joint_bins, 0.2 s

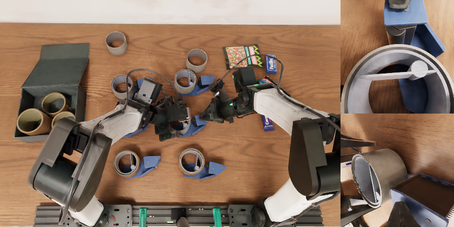R joints 10 108 61 -35 -46 10, 315 -81 64, -2 71 -70, 3 -70 -71, 0. L joints -26 107 54 -13 35 51, 306 4 42, 6 -66 -75, -99 -11 1, 95. Camera 77 38 777, 33 -1 -94, -1 -100 1

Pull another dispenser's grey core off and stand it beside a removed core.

128 129 128 128 127 128 0 128 128 128 128 128 128 255
